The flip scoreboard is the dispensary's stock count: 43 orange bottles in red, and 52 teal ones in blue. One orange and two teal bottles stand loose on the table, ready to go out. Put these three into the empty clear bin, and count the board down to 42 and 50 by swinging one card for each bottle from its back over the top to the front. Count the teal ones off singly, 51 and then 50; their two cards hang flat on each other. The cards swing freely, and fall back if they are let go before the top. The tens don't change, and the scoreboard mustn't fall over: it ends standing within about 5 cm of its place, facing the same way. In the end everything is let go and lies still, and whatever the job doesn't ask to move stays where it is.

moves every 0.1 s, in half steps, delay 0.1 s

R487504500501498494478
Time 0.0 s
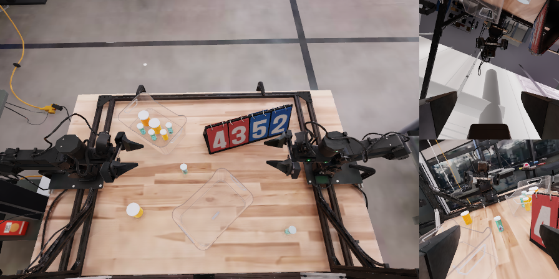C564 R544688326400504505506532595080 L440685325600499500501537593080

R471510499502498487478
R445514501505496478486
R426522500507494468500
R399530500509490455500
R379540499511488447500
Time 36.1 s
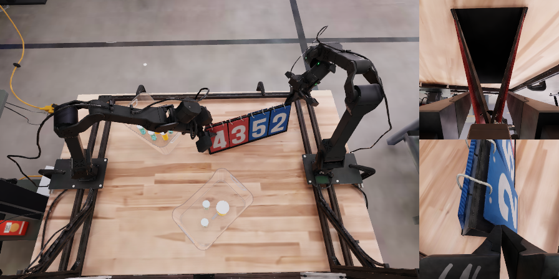C564 R576708390446579472461506592000 L501709361570568522471499596042

hold
hold
R498500499478532491500
R498500499455564479500
R498500499446578475500
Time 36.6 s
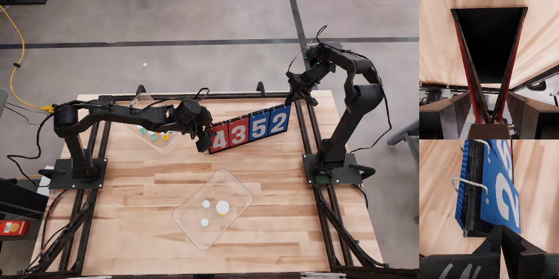C564 R576708390446579471474517595000 L501709361570568522471499596042

R497500501450572475500
R496500498471542487500
R502500501489514495500
hold
hold
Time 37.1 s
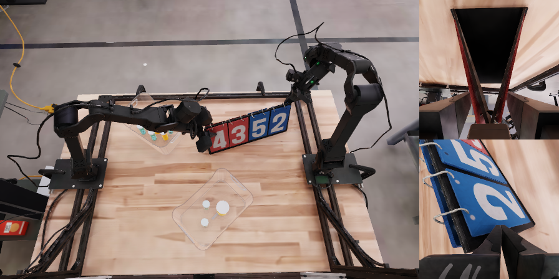C564 R575707389445578471515543589000 L501709361570568522471499596042

hold
hold
R504500502529470514500
R505500503557442529500
R508500502570426533500
R507498504572426534500
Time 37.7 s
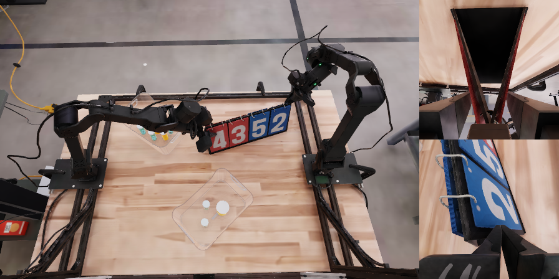C564 R576708390442578476487521597000 L501709361570568522471499596042

R506500496543456522500
R503502490514486507500
R501502489
R499502493
R496502496
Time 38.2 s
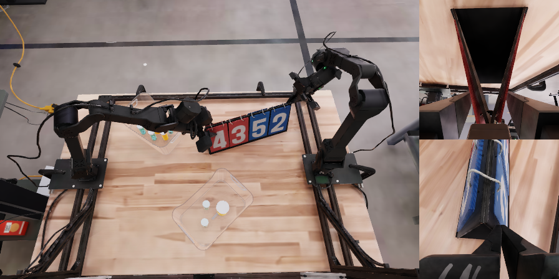C564 R577708389438576480463494593000 L501709361570568522471499596042

R491500495
R493500496
R496500498
R497498501
R496498503
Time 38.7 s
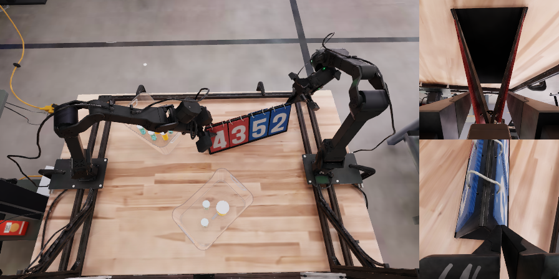C564 R577708388439577480462493592000 L501709361570568522471499596042

R496498504497502501500
R496496504496506500500
R496496503486516497500
R497498501478526495500
R497498501484518496500
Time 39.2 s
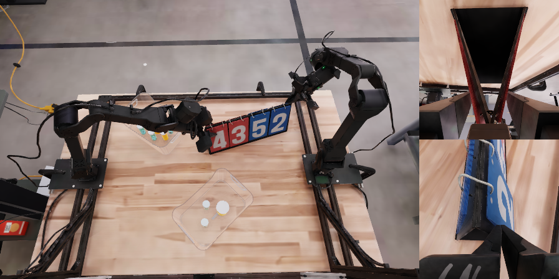C564 R576708389439577480469500595000 L501709361570568522471499596042

R498498499494506499500
R497498501
hold
hold
hold
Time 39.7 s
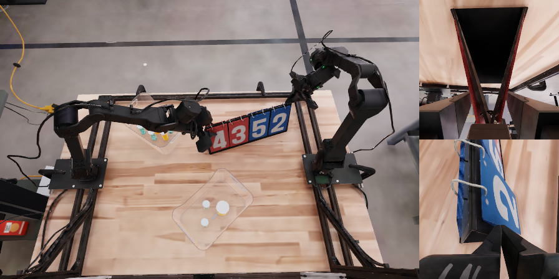C564 R576707389439576480475505597000 L501709361570568522471499596042

hold
R498500499484518496500
R498500499469538491500
R497498501475532492500
R496496503488514496500
R496496504497502501500
R496496504497502501500
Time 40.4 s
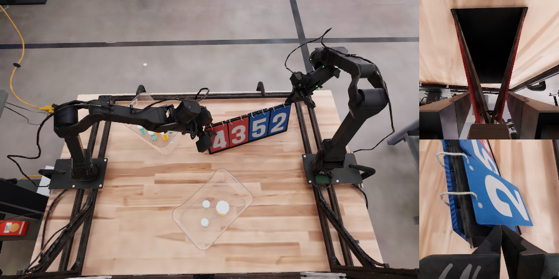C564 R576707390439577480494521598000 L501709361570568522471499596042

R497498501
R497498501
hold
hold
hold
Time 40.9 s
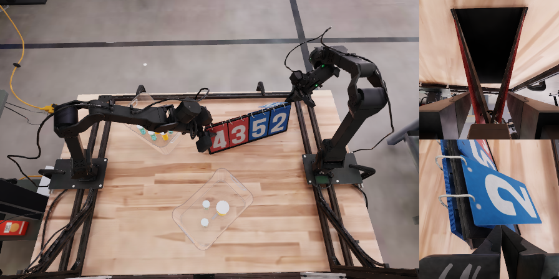C564 R576707390439576479494522597000 L501709361570568522471499596042

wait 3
R495496502506508510500
R493496505513514518500
R492498507516520526500
R490498506519520530500
R487500507515522532500
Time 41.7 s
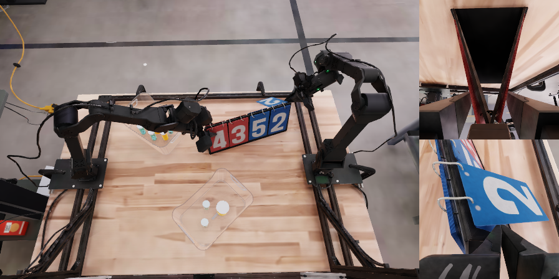C564 R575707391428569492502514599000 L501709361570568522471499596042

R491504513513524531500
R488506514504514527500
R488504514500502522500
R487500513494492512500
R487496513492488507500
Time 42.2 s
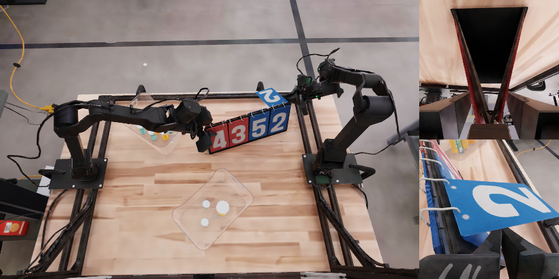C564 R572708394414550505511510599000 L501709361570568522471499596042

R493496510495492502500
hold
hold
hold
hold
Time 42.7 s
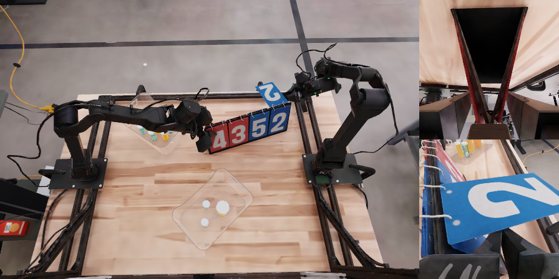C564 R571707395413549499506513599000 L501709361570568522471499596042

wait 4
R493482510503496499500
R487466521505492498500
R489446517510488498500
R495436506510488498500
R504434488512488499500
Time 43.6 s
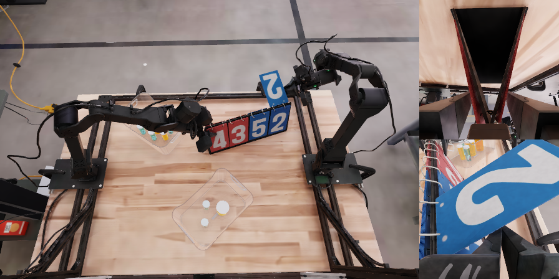C564 R569700398413550496501509600000 L501709361570568522471499596042

R509434473514486498500
R515444458515486492500
R516454450518486487500
R519470445517488484500
R518480442516486481500
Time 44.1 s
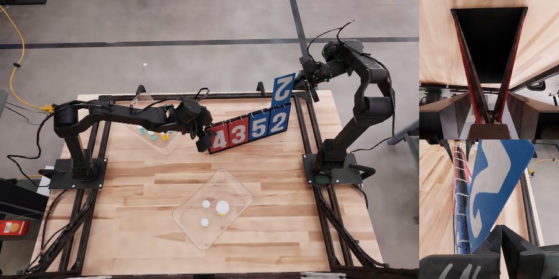C564 R572686390417556493489496599000 L501709361570568522471499596042

R519496445516486481500
R520506452518488482500
R524512465518490487500
R531514480518494487500
R538520495511496492540
